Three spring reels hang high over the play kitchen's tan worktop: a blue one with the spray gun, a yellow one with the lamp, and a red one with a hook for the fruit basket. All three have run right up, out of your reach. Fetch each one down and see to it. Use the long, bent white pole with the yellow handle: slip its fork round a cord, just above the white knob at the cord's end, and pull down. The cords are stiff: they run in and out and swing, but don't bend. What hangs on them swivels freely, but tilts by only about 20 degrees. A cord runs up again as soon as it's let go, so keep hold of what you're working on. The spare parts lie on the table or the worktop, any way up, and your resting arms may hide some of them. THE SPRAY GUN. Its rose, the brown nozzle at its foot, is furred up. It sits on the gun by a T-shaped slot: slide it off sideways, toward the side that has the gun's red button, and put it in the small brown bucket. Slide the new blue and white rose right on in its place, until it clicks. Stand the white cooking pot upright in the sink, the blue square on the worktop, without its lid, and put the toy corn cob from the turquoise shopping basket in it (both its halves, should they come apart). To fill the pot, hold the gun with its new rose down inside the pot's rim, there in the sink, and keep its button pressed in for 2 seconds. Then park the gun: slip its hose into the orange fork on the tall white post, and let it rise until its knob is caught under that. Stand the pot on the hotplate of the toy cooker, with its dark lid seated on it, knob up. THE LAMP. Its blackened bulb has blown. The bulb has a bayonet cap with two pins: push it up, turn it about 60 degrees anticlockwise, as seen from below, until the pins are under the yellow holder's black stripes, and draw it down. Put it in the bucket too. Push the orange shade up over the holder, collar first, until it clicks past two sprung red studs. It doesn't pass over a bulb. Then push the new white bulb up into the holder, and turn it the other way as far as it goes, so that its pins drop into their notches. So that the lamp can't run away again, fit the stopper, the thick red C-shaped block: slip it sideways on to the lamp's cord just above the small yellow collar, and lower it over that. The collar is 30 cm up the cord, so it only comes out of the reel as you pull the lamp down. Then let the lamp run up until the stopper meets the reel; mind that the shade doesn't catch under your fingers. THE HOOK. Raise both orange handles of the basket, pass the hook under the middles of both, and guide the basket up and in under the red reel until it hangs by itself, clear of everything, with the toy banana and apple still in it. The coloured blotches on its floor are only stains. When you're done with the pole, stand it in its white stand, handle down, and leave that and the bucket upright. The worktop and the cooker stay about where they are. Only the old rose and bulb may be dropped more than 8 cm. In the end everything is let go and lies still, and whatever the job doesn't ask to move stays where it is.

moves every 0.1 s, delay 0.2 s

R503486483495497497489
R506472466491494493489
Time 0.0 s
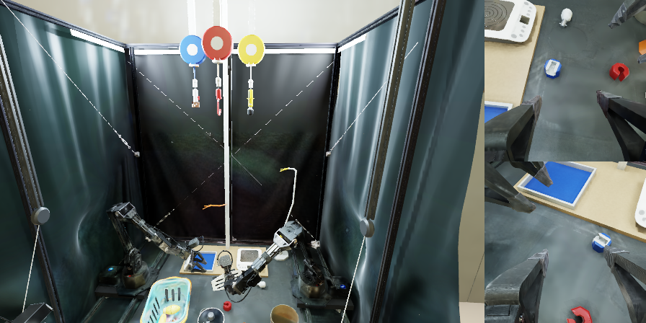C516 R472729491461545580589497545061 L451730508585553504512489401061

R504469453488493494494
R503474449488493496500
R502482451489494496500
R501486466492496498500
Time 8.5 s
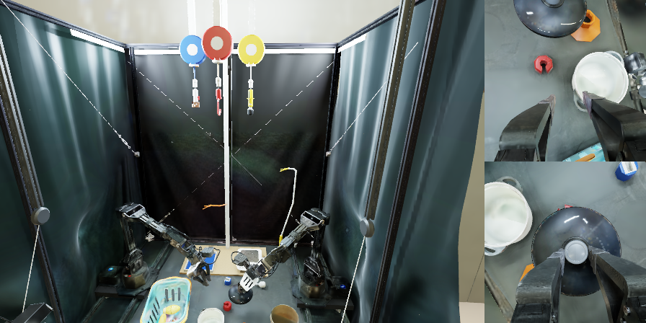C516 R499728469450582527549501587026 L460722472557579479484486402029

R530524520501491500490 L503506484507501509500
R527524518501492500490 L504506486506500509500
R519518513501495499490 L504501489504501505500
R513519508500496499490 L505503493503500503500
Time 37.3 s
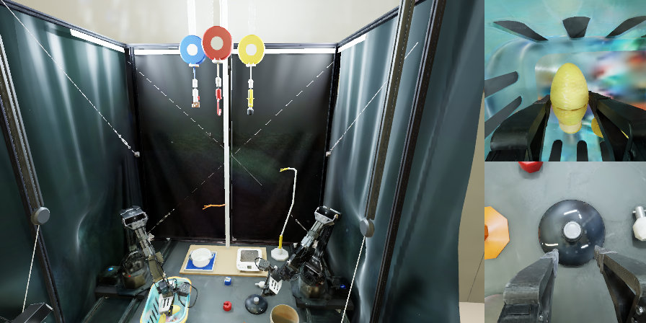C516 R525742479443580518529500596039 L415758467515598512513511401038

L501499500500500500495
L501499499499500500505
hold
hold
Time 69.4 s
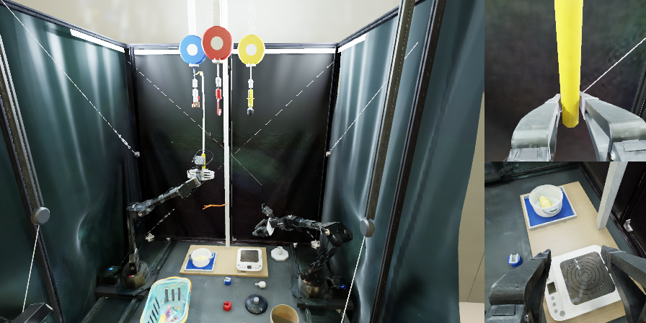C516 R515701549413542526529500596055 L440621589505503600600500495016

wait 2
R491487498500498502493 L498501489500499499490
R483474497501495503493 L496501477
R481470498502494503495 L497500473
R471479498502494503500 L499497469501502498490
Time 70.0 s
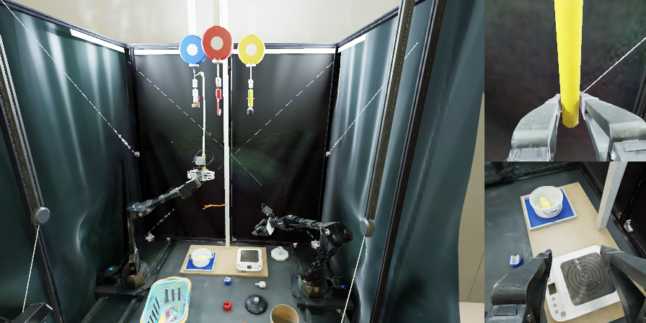C516 R514699549413542526529501596051 L439622589503503600600501497016

R463489499502494503500 L498498470
R457493498502494503500 L497498470
R455497499502494503500 L499498470
R455499501502494503500 L498498471
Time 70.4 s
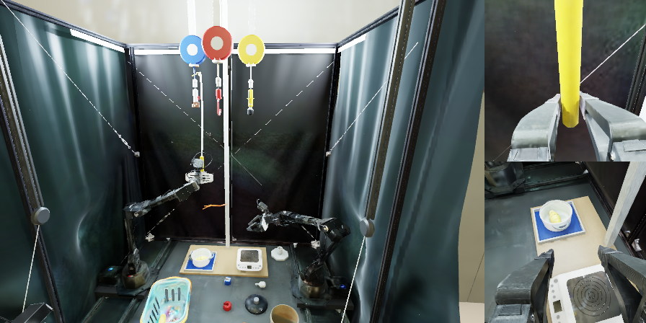C516 R504694548410539520522501598048 L439622580503502600600500497016

R456500501502494504500 L499498472
R456501500502495504500 L499498472
R455502500502495504500 L499497472
R455503499502494504500 L499498472
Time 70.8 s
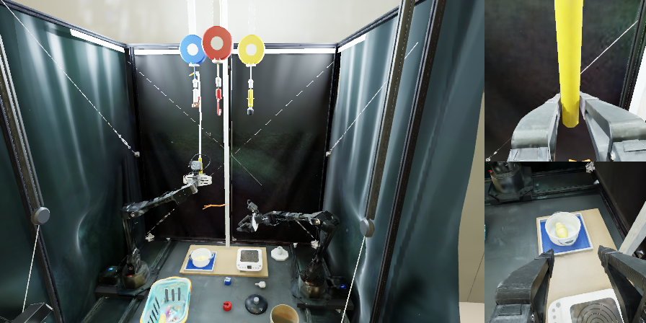C516 R489695549408536515516500599048 L438622571503502600600500497016

R456503499502494504500 L499500474
R456504499502494504500 L499503476
R456503499502495505500 L499504478
R471500498501496504500 L499516485
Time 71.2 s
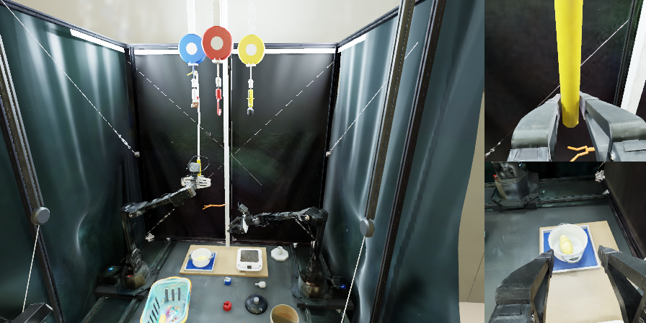C516 R475699550406533509509499600048 L437622563503502600600500497016

R485495498501498503500 L500528491
R494491499 L501537495499500499490
R497491498 L503540494
R497493498 L504535494
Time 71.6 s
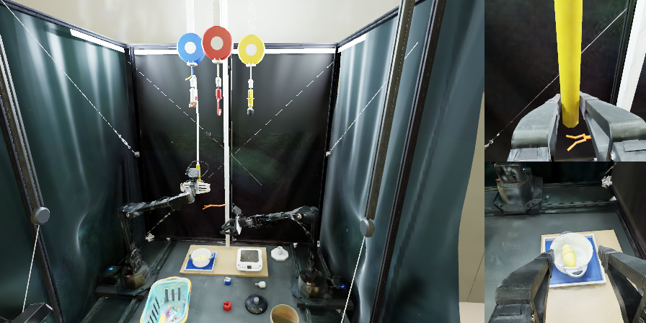C516 R466701551405531506506499600048 L437629559503502600600499497016

R497493498 L506537494
R498494497 L507539493498502500490
R499495498 L508542492497502500490
R499496499 L506531493
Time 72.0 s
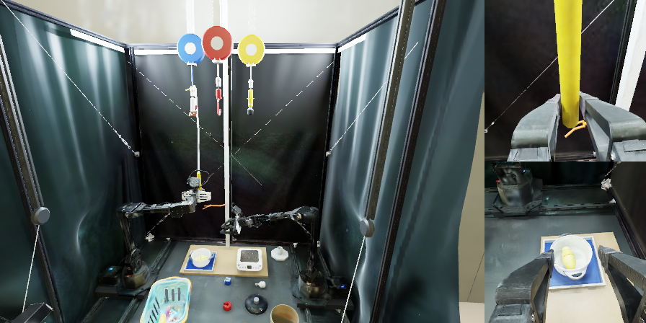C516 R466700550405530506506498600048 L438641558503502600600498497016

R500497500 L508532493
R500497499 L509538493
R500497499 L511545493498501502490
R501498499 L508533493498501502490
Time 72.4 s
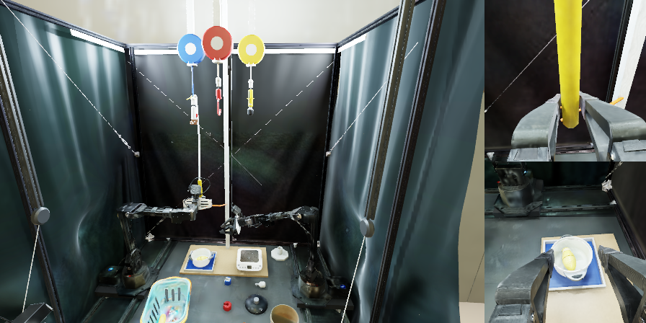C516 R465700550405529506506497600048 L440652557503504600600497497016

R500497500 L507533493498501502490
L508538493498501501490
L509545492497501501490
L507534493498501501490
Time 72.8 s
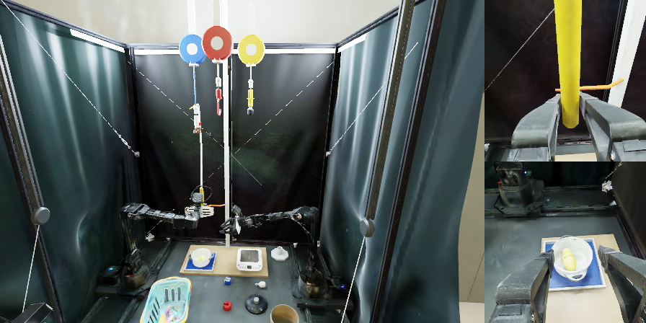C516 R465700550405529506506497600048 L442663557503505600600497497016

L507534493
L507538493498502501490
L508544492497501501490
L506533493
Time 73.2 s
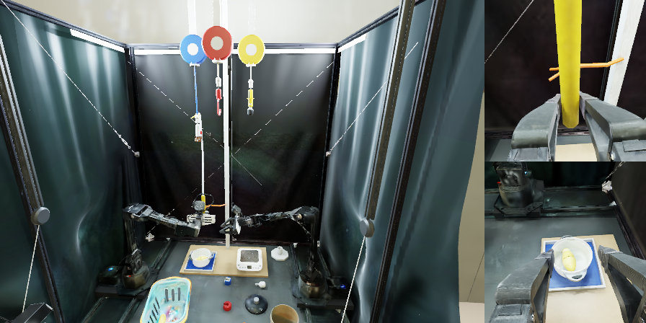C516 R465699550405529506505497600048 L444675556504506600600497497016

L505534493
L505538493
L506545493498501501490
L504532493
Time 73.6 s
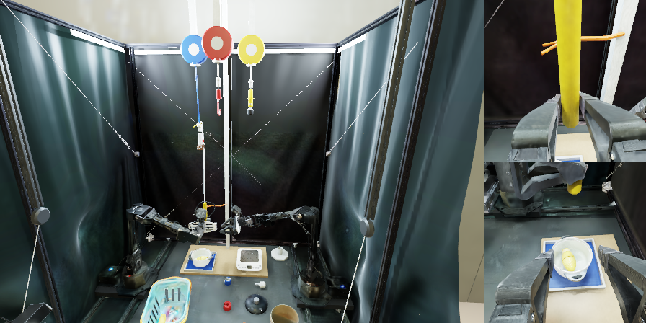C516 R465699550405529506505497600048 L446687555504508600600496497016

L504533493
L504537493
L505542493498501502490
L503532493
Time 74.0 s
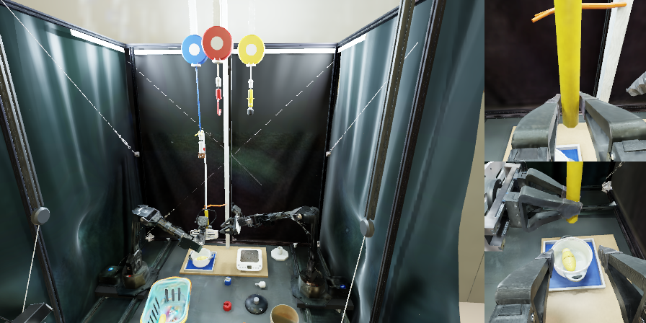C516 R465699550405529506505497600048 L448698554504509600600496496016

L502527493
L502525493
L502524494
L501520494
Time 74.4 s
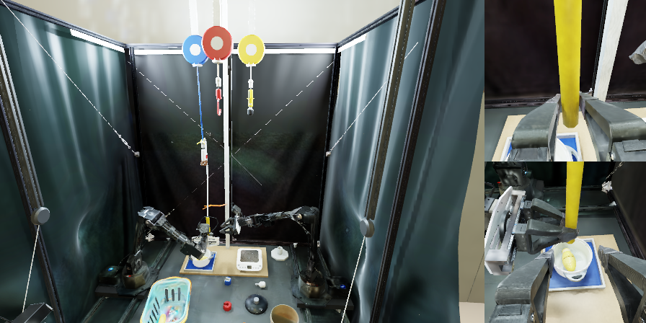C516 R465699550405529506505497600048 L450708553505510599600496496016

L500517494499500501490
L499514494
L499513494
L500511494
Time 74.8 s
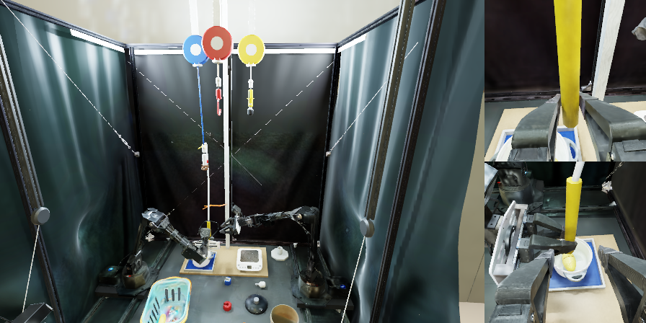C516 R465699550405529506505497600048 L450714553505511599600496496016

L500511494
L499510495
L499508495
L498505495
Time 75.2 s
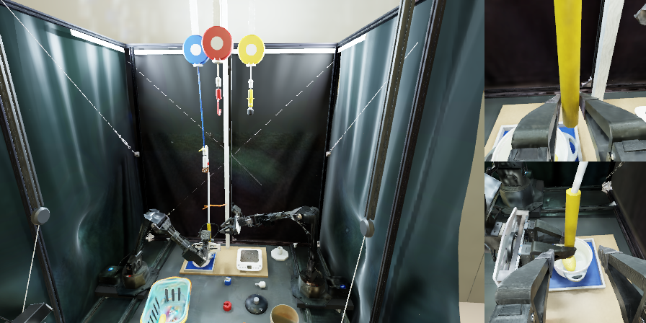C516 R465699550405529506505497600048 L451718553504511599600496496016

L498503495
L498502495
L498502495
L498502495
L498502496
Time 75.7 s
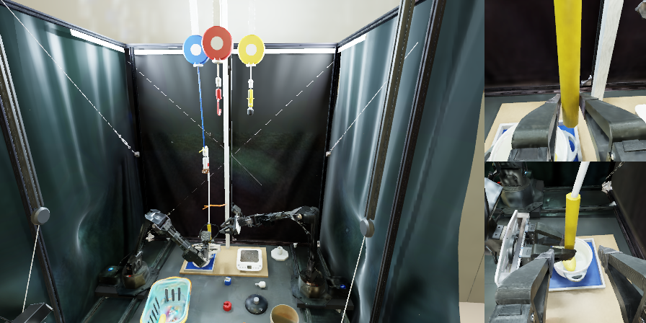C516 R465699550405529506505497600048 L451719553505511599600496496016

L499500498
hold
hold
hold
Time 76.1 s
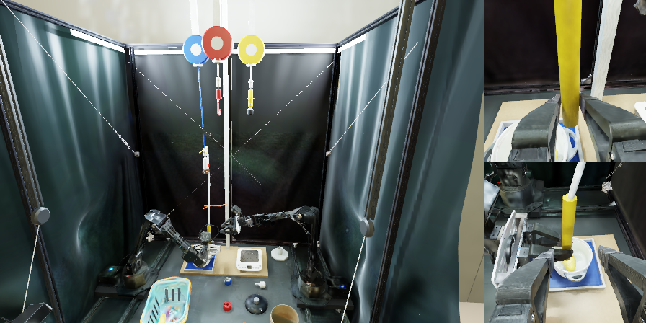C516 R465699550405529506505497600048 L451719552505511599600497496016

R485502499497499499500
R472503498495499498500
R470506497494498498500
R472509495497498498500
R476510498
R478510497499499499500
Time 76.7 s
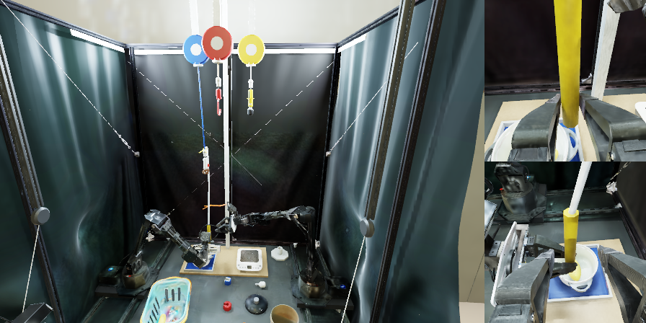C516 R458699550405529504504502600048 L451719552505511599600497496016

R481510497
R485509498498500499500
R487507499
R492505499
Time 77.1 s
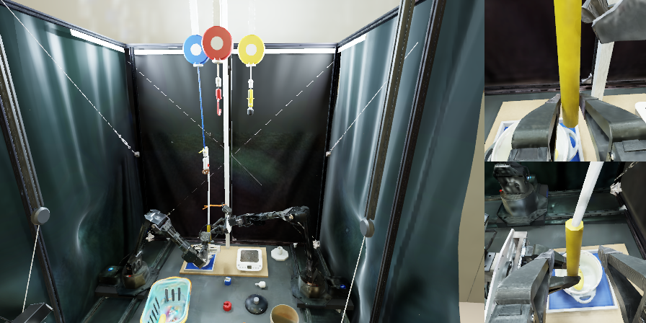C516 R451700550405530503504502600048 L451719552505511599600497496016

R493506498
R492507499
R490507498
R490507498
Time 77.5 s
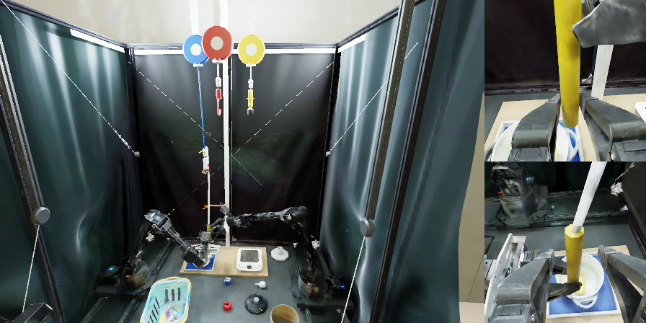C516 R449701550405530503504503600048 L451719552505511599600497496016

R493506498
R495505498
R497504499
R498505498499500499460
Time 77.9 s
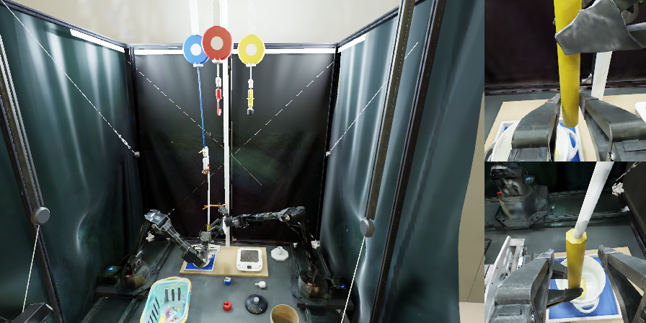C516 R446702550405530503504503600048 L451719552505511599600497496016

R498504498500499499460
R498504498500499499465
R499504499500500499482
R500503500500500499482
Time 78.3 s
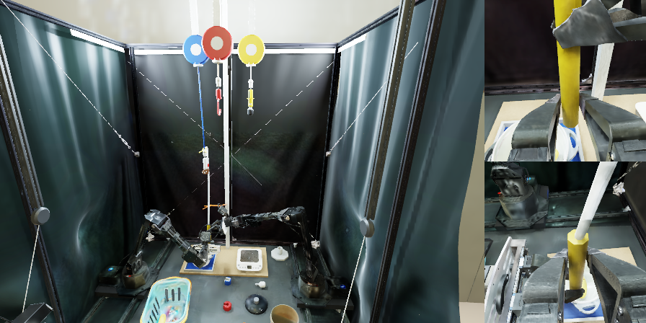C516 R446702550405530502504504600018 L450719552504511599600497496016

R500503499500500499482
R500503499
R500503499
R500503500
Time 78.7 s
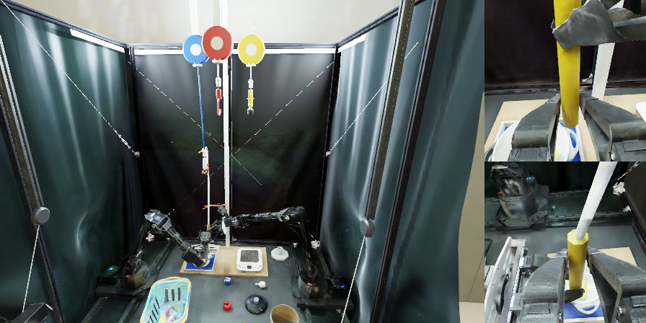C516 R446702550405530502504504600018 L450719552504511599600497496016

R500502500
hold
R500502500
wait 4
L500500500499501500540
L500500500499500500540
L499500500499500499533
L497500501500499499513
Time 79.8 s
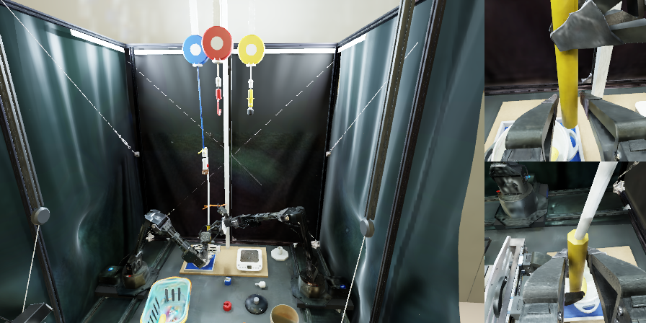C516 R446703550405531502504504600018 L451720551505511599600498495033

R501498500 L497500501
R501497500 L498500501
R501498501 L498499501
R501498501 L498500501
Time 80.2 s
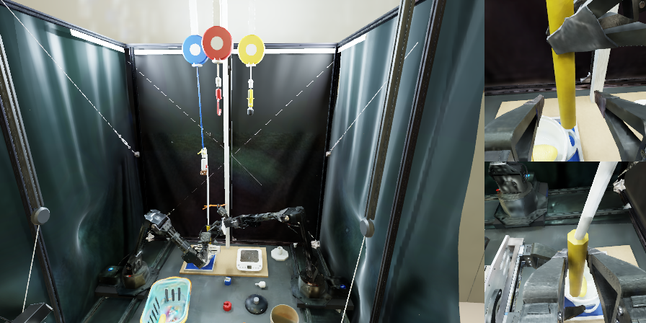C516 R446703550405532502504504600018 L451720551506512599600497495055

R501498501
R501498501
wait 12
L500498485
L500496471
L501496471
L503495466
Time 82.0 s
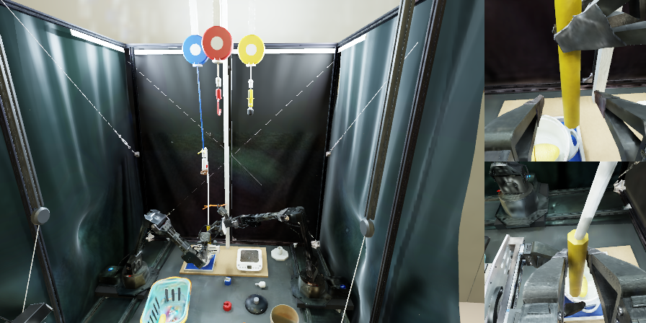C516 R446703549405531502504504600018 L450719550504511599600497496055

L502494464
L502496471
L512501474496507496493
L520506479492512493493
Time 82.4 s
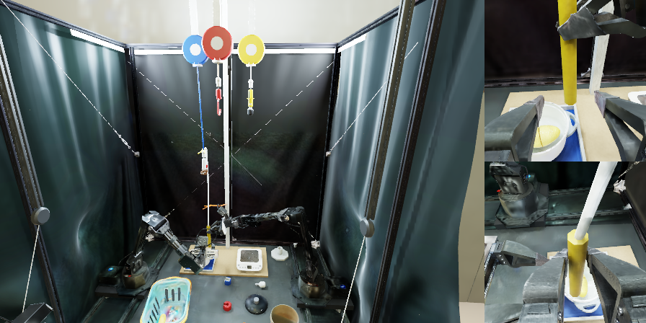C516 R446703549405531502504504600018 L449718538505511599600497496055

L530501478490516489495
L534496477490518488500
L537491477491519487500
L539487477491519487500
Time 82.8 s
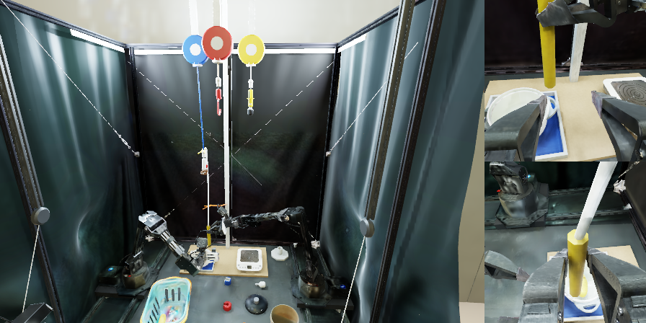C516 R446703549405531502504504600018 L455718531519519596598487483049

L528491483494513492500
L527487482494512492500
L531483479494514490500
L527483481495513491500
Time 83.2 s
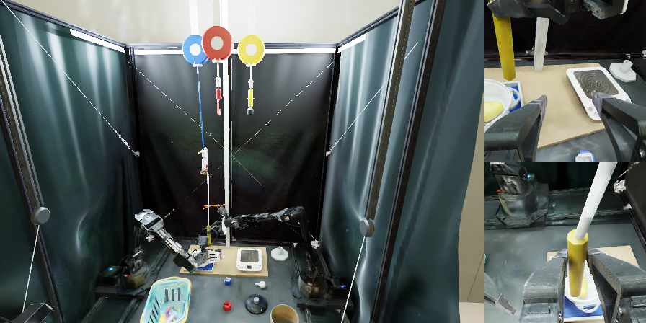C516 R446703549405531502504504600018 L465716525538525589591474468049

L527481479495513491500
L530477477494514490500
L527479479495513491500
L526477478495513491500
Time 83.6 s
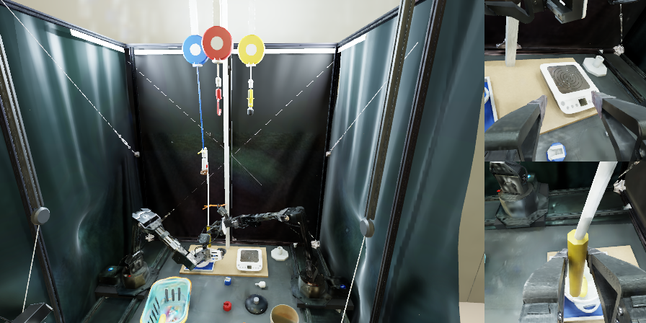C516 R446703549405531502504504600018 L473711519553527581583463458049

L528474476494515491500
L526474477495514491500
L524471477496514491500
L523468475496514491500
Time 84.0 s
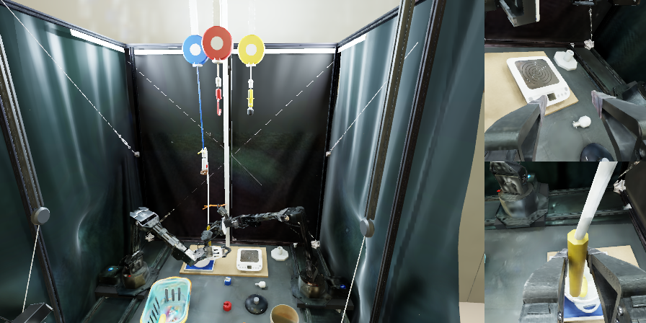C516 R446703549405531502504504600018 L481705512566527570572453450049

L521468476496514491500
L520466475496514491500
L520463474497515491500
L519464475497514491500
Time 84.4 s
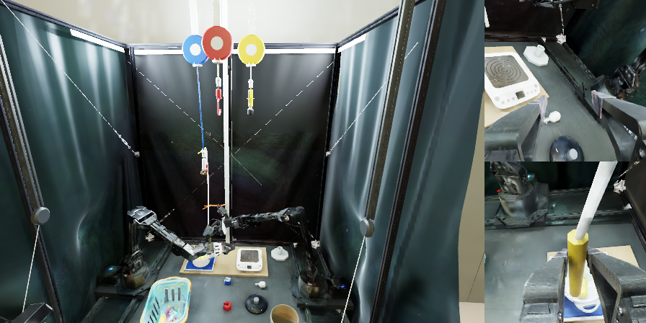C516 R446703549405531502504504600018 L487697505578524557559444443049

L517462475497514491500
L516459475497515491500
L514458476498515491500
L511457478498514491500
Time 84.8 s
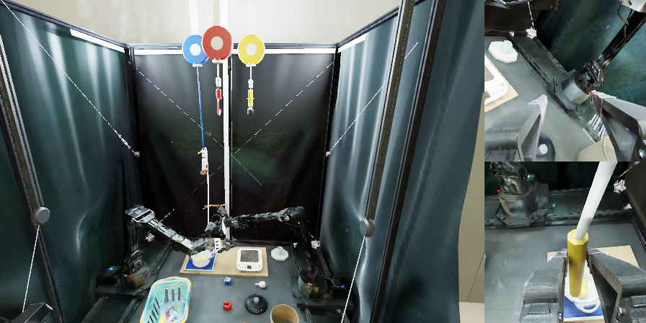C516 R446703549405531502504504600018 L492686497588519543545436437049

L509456480499514491500
L508454482499514490500
L506452484500514490500
L504452485501513491500
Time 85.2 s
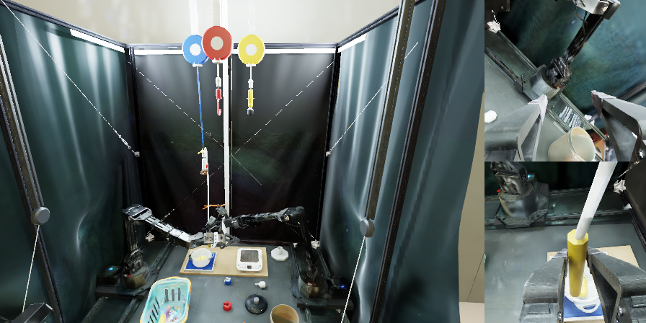C516 R446703549405531502504504600018 L494674489596512526527431433049

L502451485501513491500
L502465490501509494500
L499464492501509494500
L498461491502510493500
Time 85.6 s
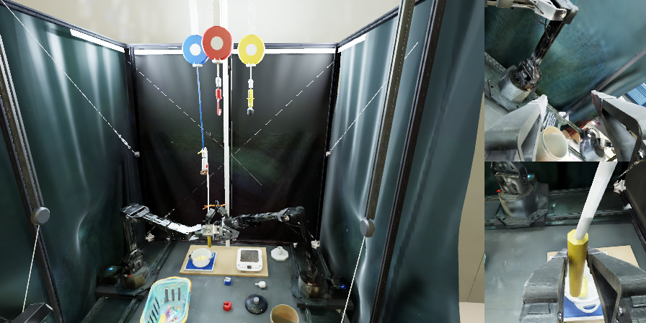C516 R446703549405531502504504600018 L495661483599504511510429431049

L496453489503512491500
L497463493502509493500
L494464494503509494500
L492459495504509493500
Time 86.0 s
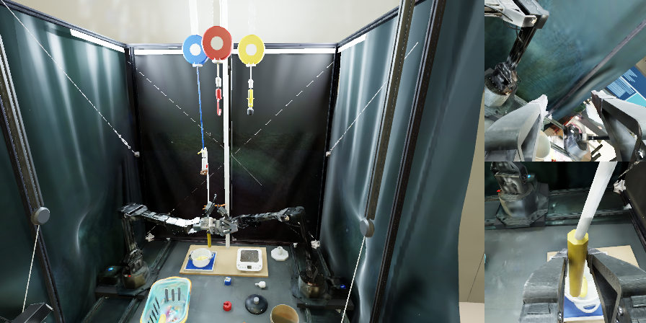C516 R446703549405531502504504600018 L493650479600497499497429430049

L489453494505511492500
L492464496504508494500
L489465499505508494500
L486462499507509494500
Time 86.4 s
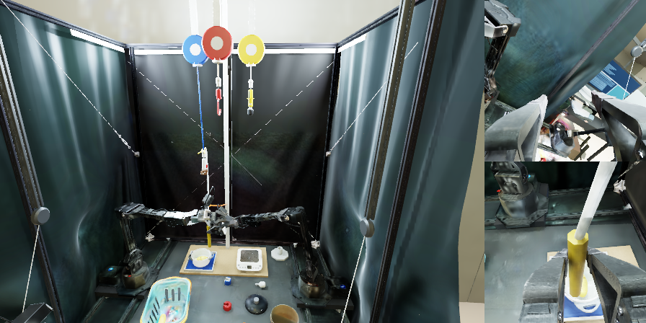C516 R446703549405531502504504600018 L490638477599491487484431429049

L482456501508509493500
L486465501506506494500
L484467502507506495500
L481467504509507495500
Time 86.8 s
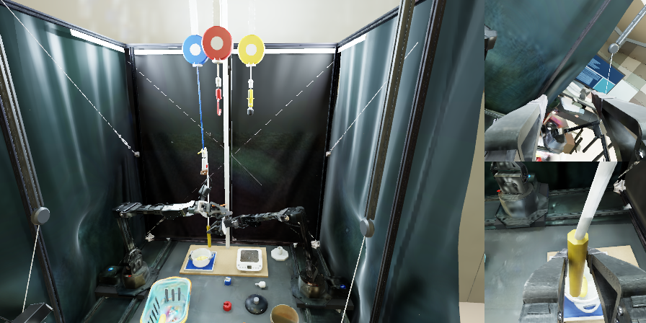C516 R446703549405531502504504600018 L485628476596485476472437427049

L477462509510507494500
L483470507507505495500
L482473509508504496500
L479473512510504496500
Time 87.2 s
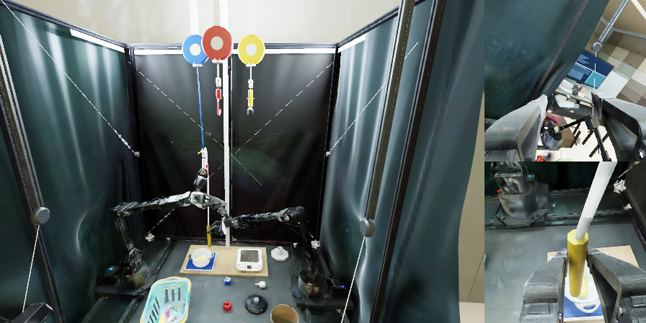C516 R446703549405531502504504600018 L478618478593483467463445425049

L474470517512503496500
L481476514509502497500
L481480516510501498500
L479483520511500499500
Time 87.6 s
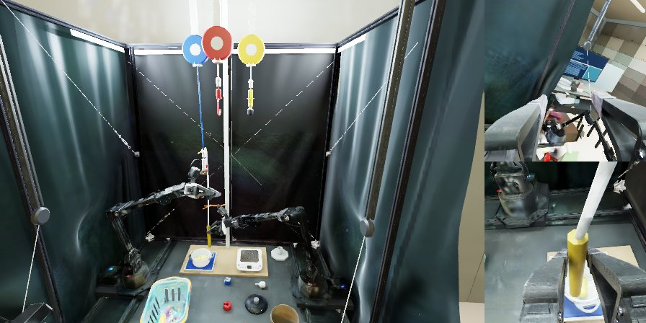C516 R446703549405531502504504600018 L471609482590483461458455421049

L474480526512499498500
L482484519509499498500
L483488521509498500500
L482490525510497501500
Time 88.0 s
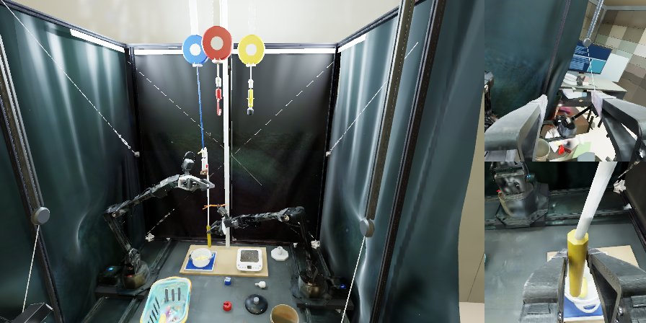C516 R446703549405531502504504600018 L463604490590486459457466416049

L478489533511495501500
L485492525508496500500
L486493526507495500500
L485495528508494501500
